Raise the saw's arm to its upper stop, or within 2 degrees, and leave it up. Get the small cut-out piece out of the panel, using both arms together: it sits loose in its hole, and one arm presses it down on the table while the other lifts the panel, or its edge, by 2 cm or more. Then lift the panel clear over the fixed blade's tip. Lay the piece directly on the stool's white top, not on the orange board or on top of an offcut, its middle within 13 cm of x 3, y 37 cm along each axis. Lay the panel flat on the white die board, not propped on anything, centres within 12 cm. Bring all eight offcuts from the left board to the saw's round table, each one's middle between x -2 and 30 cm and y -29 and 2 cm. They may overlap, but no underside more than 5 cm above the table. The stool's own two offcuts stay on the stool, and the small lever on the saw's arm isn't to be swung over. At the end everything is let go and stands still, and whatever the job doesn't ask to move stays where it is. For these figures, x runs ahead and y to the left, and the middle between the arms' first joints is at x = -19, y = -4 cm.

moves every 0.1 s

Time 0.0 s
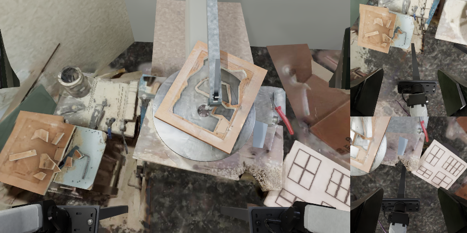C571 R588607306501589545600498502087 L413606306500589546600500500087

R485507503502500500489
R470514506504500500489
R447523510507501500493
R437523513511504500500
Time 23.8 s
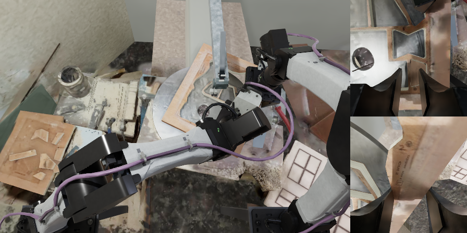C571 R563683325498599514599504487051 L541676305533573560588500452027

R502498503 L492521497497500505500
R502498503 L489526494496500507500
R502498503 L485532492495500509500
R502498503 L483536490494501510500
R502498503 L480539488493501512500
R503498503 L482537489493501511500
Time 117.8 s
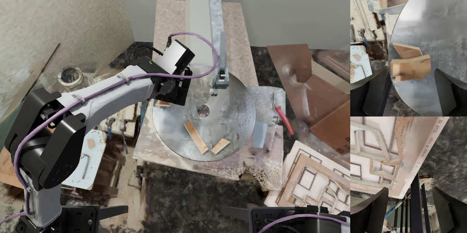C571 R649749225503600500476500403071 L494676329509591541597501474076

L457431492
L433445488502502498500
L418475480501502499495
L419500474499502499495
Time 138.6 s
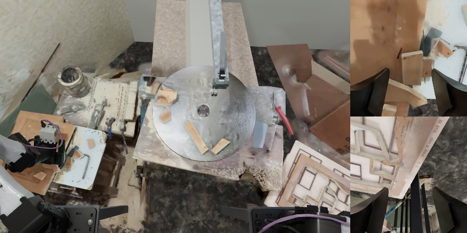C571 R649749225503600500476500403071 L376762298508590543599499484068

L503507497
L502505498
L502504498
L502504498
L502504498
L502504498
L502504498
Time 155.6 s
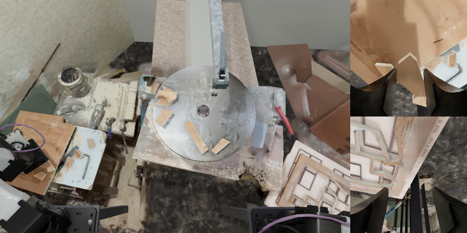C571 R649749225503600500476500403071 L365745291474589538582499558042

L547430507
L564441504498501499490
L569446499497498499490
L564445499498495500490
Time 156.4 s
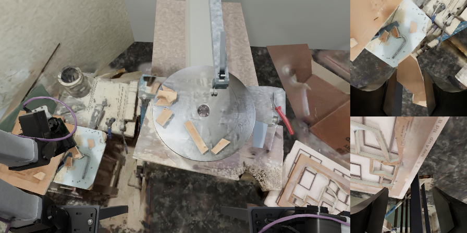C571 R649749225503600500476500403071 L409705299481587546589495545042

L562454478492489500490
L559455474490488501490
L555452479491488503490
L552448483493488504490
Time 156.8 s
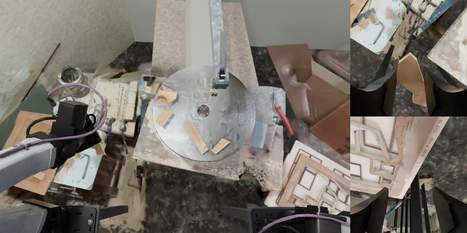C571 R649749225503600500476500403071 L434690298486589544590494542042

L549447482494488506490
L548448483495488507490
L548448485496489507490
L549454488496490508490
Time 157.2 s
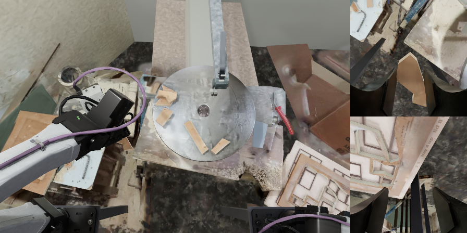C571 R649749225503600500476500403071 L459673298487590543590492543042

L550461488496491509490
L554470490497492509490
L557476493498492509490
L557492496499492509490
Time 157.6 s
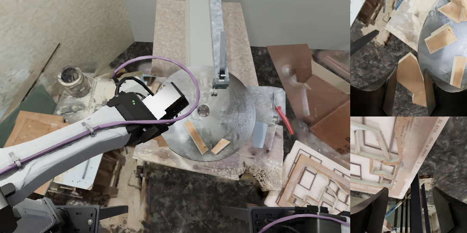C571 R649749225503600500476500403071 L485664298486591539589494544042

L555504499500493508490
L533524498501493509490
L514537498502494508490
L496535498503495507490
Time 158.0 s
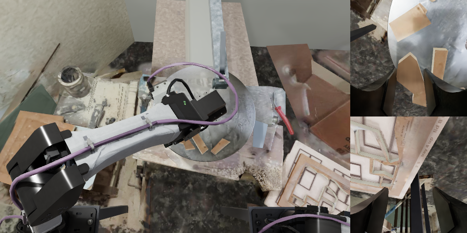C571 R649749225503600500476500403071 L499673298482592535588499547042

L494529501504496505490
L493520501505497504490
L494514502505498504490
L493511501505499504490
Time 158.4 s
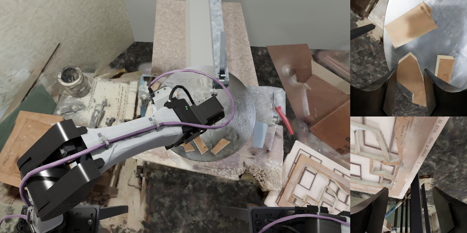C571 R649749225503600500476500403071 L500680298481592536587499549042

L493509501504499505490
L492510500504499505490
L491510500504499506490
L491508499503499506490
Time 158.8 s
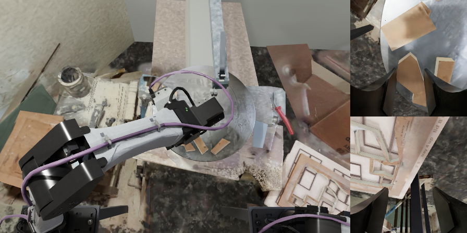C571 R649749225503600500476500403071 L500681298482591536587498549042

L490508499503499506490
L490508498503499506490
L490508498503499506490
L490508498503499506490
L490508498502498505490
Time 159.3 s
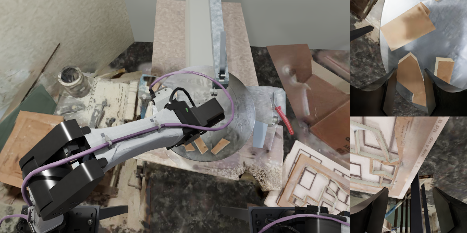C571 R649749225503600500476500403071 L500681298482591537587498549042

L490507498502498505490
L490507498502498505490
L490507498502498505490
L490507498502498505490
L490507498502498505490
L490507498502499505490
L490507498501499505490
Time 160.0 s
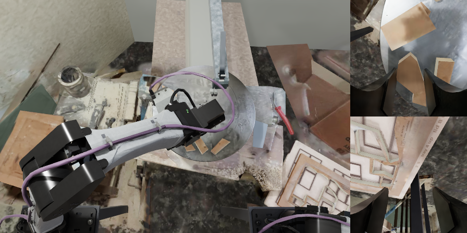C571 R649749225503600500476500403071 L500681299481590538587497549042

L490507498500499505490
L490507498500499505490
L491507498500499505490
L494507498500499505514
L498507498500499505512
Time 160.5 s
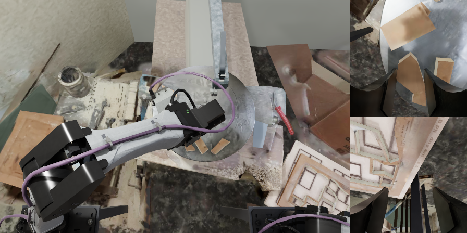C571 R649749225503600500476500403071 L500681299481590539587497549043

L498489498500499505510
L495472496499500506500
L485448495499500504500
L476426494500500503500
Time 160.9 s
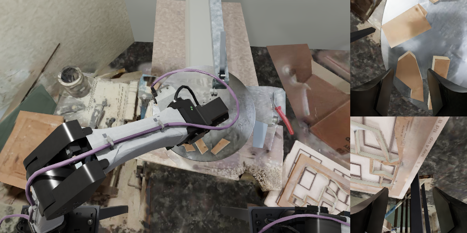C571 R649749225503600500476500403071 L500678298478590538587500550053

L447435490
L424447488
L405475486501500502513
L404498489500500502512
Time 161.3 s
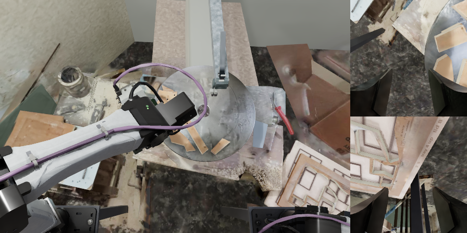C571 R649749225503600500476500403071 L476667294475590536585502553062

L417514492501498500508
L425520494503495498500
L432526496504494497500
L436530497505493496500
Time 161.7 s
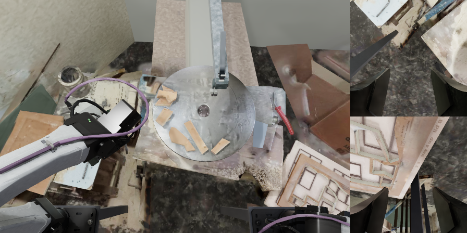C571 R649749225503600500476500403071 L447678288468590530578506562066

L438534499506494496500
L440535501506494496500
L441536503507495495500
L442537507508496495500
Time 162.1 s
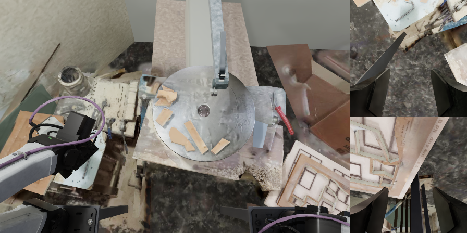C571 R649749225503600500476500403071 L422693281464590522566508575066

L442537510509498496500
L440539514509500498500
L438540517510501499500
L433539522512502500500
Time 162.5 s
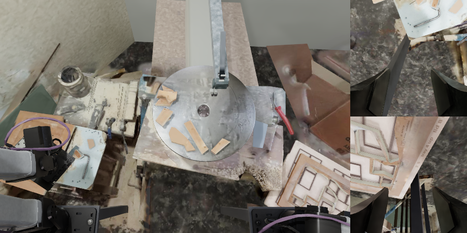C571 R649749225503600500476500403071 L402710273465593511553510584066

L428537527515503502500
L421536531516503505500
L414535534516503508500
L409536531515502509500
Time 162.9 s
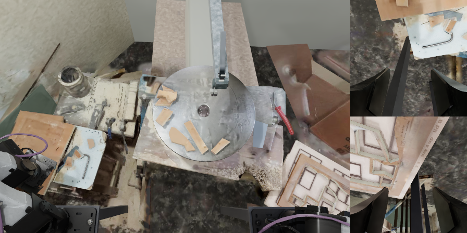C571 R649749225503600500476500403071 L382726272466593511543505590066

L421539523511502508500
L435542516508502506500
L456545512506505504500
L468546511505506503500
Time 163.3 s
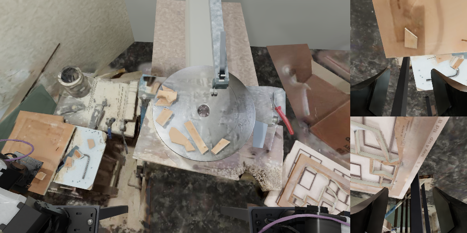C571 R649749225503600500476500403071 L364743274462591514539502592066

L477542511504506503500
L480538512504505503500
L483520513505505504500
L485507512505504504500
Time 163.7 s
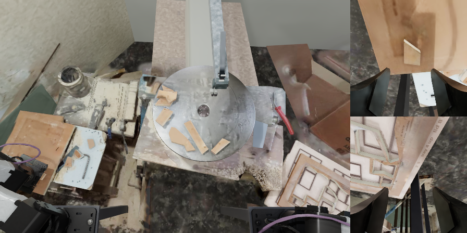C571 R649749225503600500476500403071 L362755274462592514540502591066

L487497510505504503500
L488496510504504503500
L490496509504504502500
L490496509503504502500
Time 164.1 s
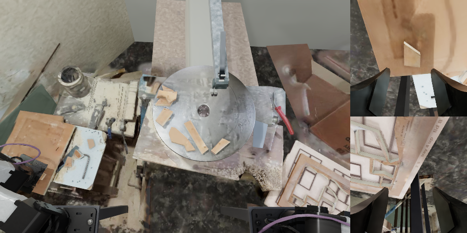C571 R649749225503600500476500403071 L361756274462591515541502591066

L490496509503503502500
L490496509503503502500
L490496509503503502500
L490496509503503502500
L490496509503503502500
L490496509504503502500
L491496508503503502500
L492496507503502502500
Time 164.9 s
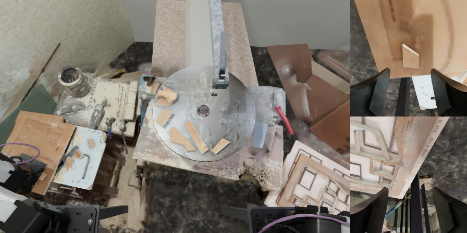C571 R649749225503600500476500403071 L360756275462591517542501591066

L493497506502502502500
L493497506502501502500
L493497505
L493497505
L493497505
L494497505
L494497505
L494497505
L495497504
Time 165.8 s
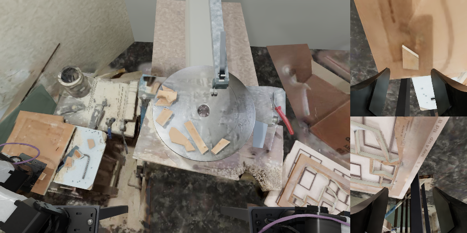C571 R649749225503600500476500403071 L360755275461590517543501590066

L495497504
L495497504
L496500503
L497503502
L498506501
L500510499501500500500
L503515497
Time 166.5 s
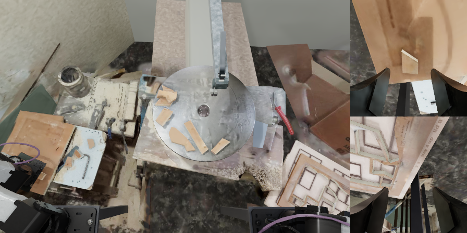C571 R649749225503600500476500403071 L359757276460590519543500590066

L503518498
L503517499
L502513499
L502510499
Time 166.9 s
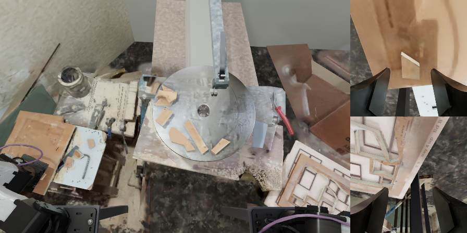C571 R649749225503600500476500403071 L359761276460590518543500591066

L502509499
L502509499
L503509498
L503507498
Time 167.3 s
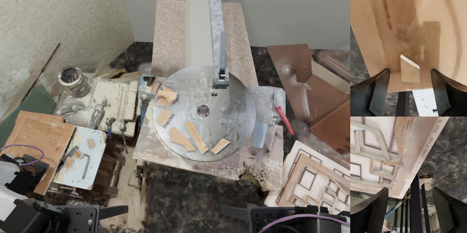C571 R649749225503600500476500403071 L359763276460590519543500590066

L503505498
L504505498
L504505498
L504505497
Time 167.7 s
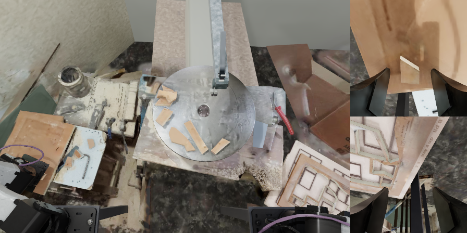C571 R649749225503600500476500403071 L358763276459589520543500590066

L505505497
L505505497
L505505497
L505505497499500499460
L505505497499500499460
L506502496499500498460
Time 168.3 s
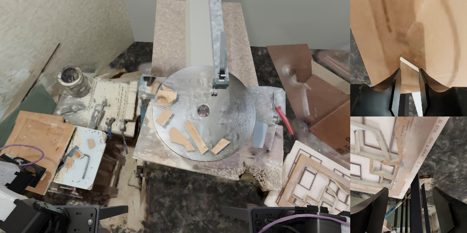C571 R649749225503600500476500403071 L358763277459589520543499590027

L506502496499500498484
L507502495498500498485
L507502495498500498485
L506502495499500498485
L503497498
L499492500
L498475501
L496458502
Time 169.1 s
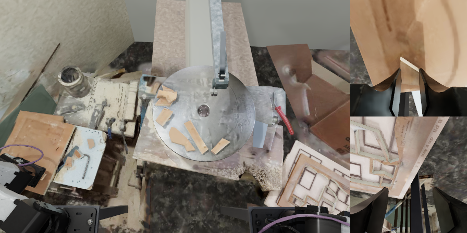C571 R649749225503600500476500403071 L358761276460589520543500590027

L502432505499501499490
L509418508500503500490
L533421510500508500490
L554432511499512499490
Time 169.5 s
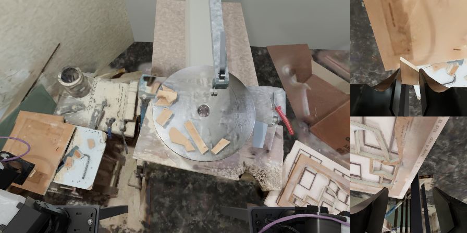C571 R649749225503600500476500403071 L362736279459588523547499588027

L572443510498515498490
L575447508498514498490
L569445508499512500490
L565444508499510501490
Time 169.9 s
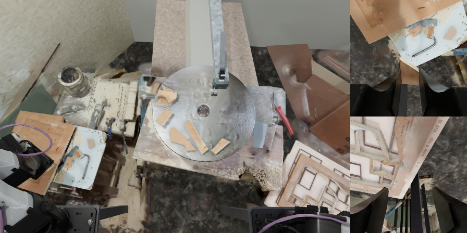C571 R649749225503600500476500403071 L387718283468589532567498574027

L565445506498508501490
L569448498496507500490
L571453487492505499490
L570457477488504499490
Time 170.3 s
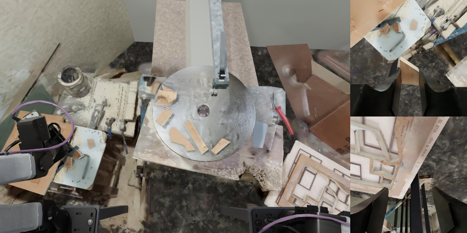C571 R649749225503600500476500403071 L412698293476586546582493557027

L565459473486503501490
L560454479488502503490
L555451483490502505490
L552449485492502506490
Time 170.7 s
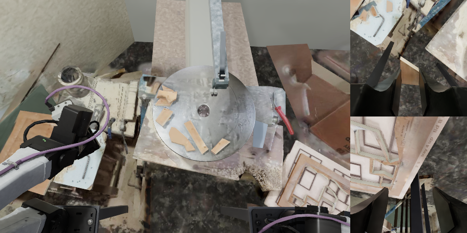C571 R649749225503600500476500403071 L438683293486589544590494543027

L551448489494503506490
L551448492496505507490
L553455494496507508490
L555459496497509508490
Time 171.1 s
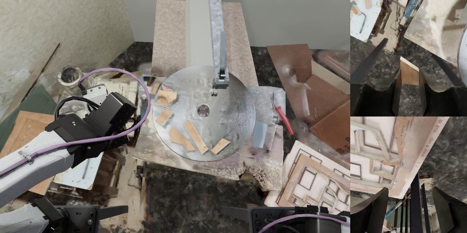C571 R649749225503600500476500403071 L462667294493590544595493529027

L560468498498506508490
L563473501499502508490
L566488502500498507490
L566499503500495507490
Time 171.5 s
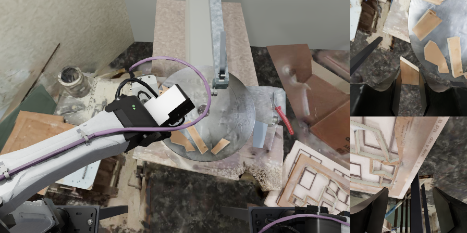C571 R649749225503600500476500403071 L490660296496591542598495520027

L545521501501494507490
L527537500502494507490
L504539498502494506490
L499533502504495504490
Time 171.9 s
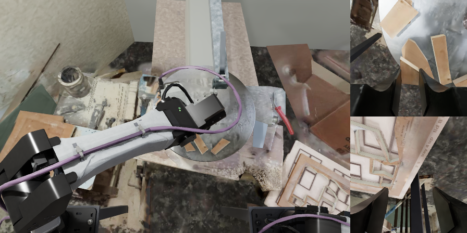C571 R649749225503600500476500403071 L500672296491592539597500523027

L496522503505496502490
L496516502505497502490
L496512502505497503490
L495511502504497503490
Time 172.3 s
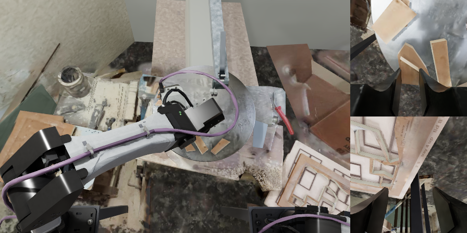C571 R649749225503600500476500403071 L501676296492591540597498524027

L493511500504497504490
L492511499504498504490
L491509499504498505490
L492506499503498505490
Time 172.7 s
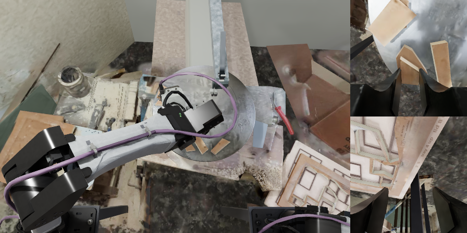C571 R649749225503600500476500403071 L501678297492591541597497524027

L491506499503498505490
L490506498503498505490
L490506498503498505490
L490506498503498505490
L491505498503498505490
L490506498502498505490
L490505498502498505490
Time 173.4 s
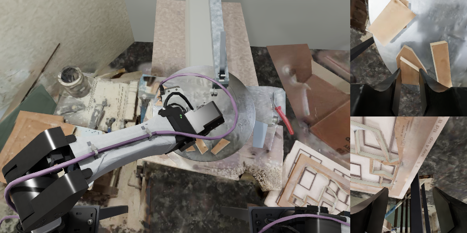C571 R649749225503600500476500403071 L501678297492590542597498524027

L491505498501498505490
L490505498501498505490
L495505498501498504518
L500505499501498504518
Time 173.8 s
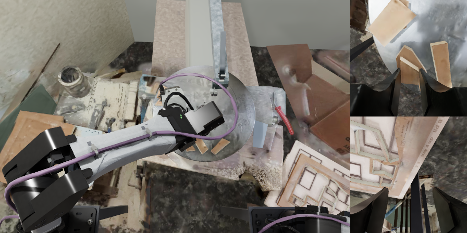C571 R649749225503600500476500403071 L502678297492590542597497524036

L500488499501498504515
L497472498501498505500
L490450497501498504500
L483432496501499504500
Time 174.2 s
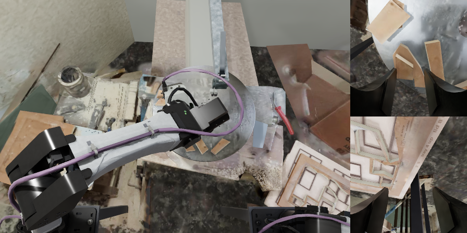C571 R649749225503600500476500403071 L503673297490590542597499525044

L457433492501499503500
L435437490502499502500
L415452488502499503500
L406468488500500505500
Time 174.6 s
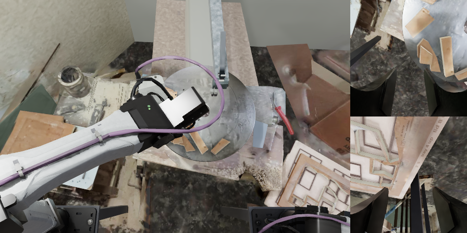C571 R649749225503600500476500403071 L487657295492590544596496527044

L409479488499501506500
L414481487499503505500
L429482487499504503500
L443484487498505502500
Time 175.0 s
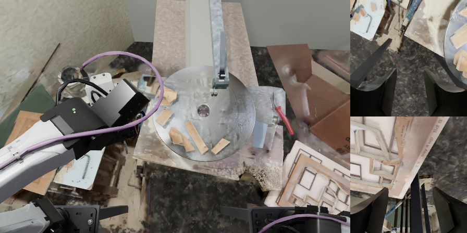C571 R649749225503600500476500403071 L463653294488589544595498530044

L466490488498506502500
L482495488497506502500
L491498489497505502500
L494497490497503501500
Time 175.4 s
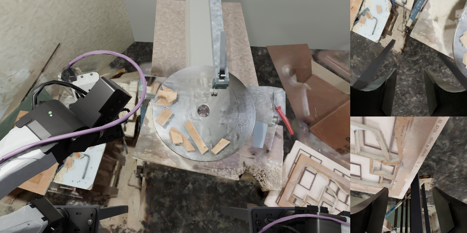C571 R649749225503600500476500403071 L457651294489589545596499527044

L494497491498502501500
L494496491498502501500
L494496491
L494497491
L494496491
L494496491
L494497491
L494497491
L494497491
L494496491
L494497491
